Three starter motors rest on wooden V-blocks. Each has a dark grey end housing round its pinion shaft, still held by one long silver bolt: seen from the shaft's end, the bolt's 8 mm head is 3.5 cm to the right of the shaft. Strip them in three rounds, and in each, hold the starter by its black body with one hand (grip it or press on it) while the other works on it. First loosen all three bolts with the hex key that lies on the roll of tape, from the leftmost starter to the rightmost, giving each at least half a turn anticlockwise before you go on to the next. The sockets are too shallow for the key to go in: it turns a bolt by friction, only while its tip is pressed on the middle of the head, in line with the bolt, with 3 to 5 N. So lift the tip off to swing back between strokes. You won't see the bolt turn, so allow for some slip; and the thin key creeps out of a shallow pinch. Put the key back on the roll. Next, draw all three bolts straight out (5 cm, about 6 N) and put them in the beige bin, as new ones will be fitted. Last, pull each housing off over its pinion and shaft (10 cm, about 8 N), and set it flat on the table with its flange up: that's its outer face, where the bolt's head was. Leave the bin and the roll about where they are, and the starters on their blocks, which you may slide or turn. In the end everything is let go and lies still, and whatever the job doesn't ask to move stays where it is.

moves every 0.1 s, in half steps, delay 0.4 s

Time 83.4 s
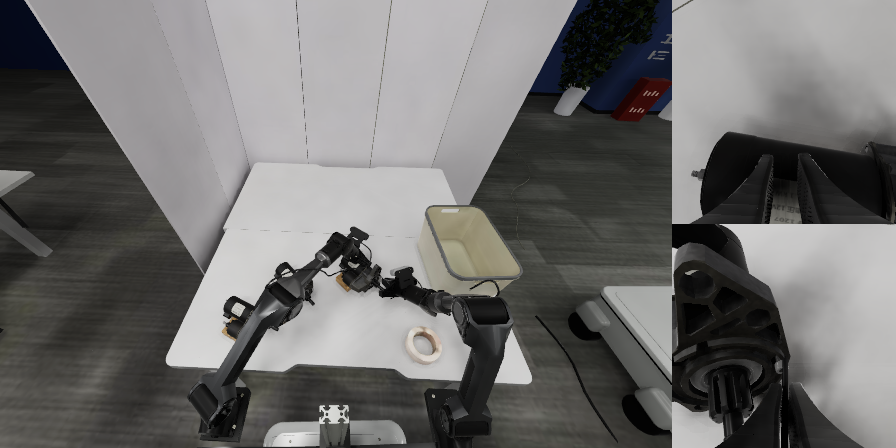C546 R549714380453557567588522543003 L523708403531586540579500439013

R500506496 L498512494
R500504496 L498512494
R500504496 L498514494
R500504496 L498512494
R500504496 L498512494
R500504496 L498512494
R500504496 L498512494
R500504498 L498514494
R500504498 L498514494
L498512494
L498512494
R510504481 L498512494
R519506468498502498497 L498512494
R522506470 L498514494
R520510470494504497497 L498512494
R515500485496506498497 L498512496
R511490493500508500497 L498514496
R507486507504506502497 L498512496
R502484518506504501497 L498512494
R498480528508502503497 L498512494
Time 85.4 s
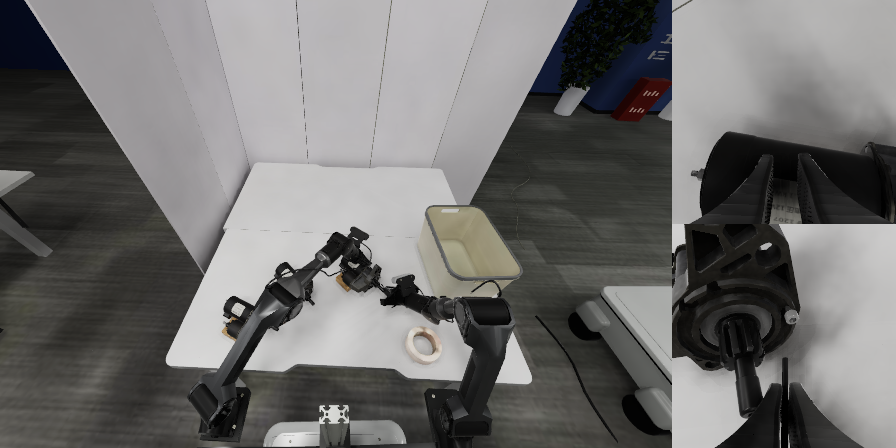C546 R550719372452561563587525542003 L523708402531586540579500439013

R497482532508502503497 L498512494
R495484535508502505497 L498512496
R495480533508502505497 L498512496
R497476530508502505497 L498512494
R498472528510502503497 L498512496
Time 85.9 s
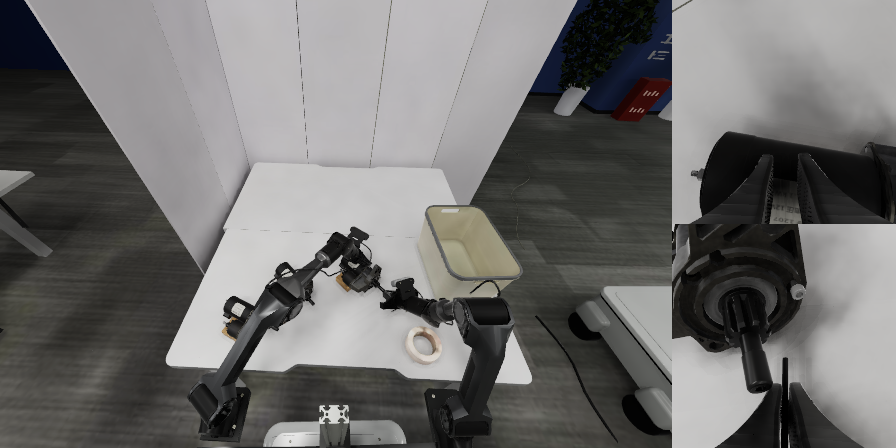C546 R549721371452562562587526541003 L523708402531586540579500439013

R500472528510502503497 L498512496
R500470528510502503497 L498512494
R500470528510502503497 L498512494
R500472526510502503497 L498514496
R500472524510502503497 L498512494
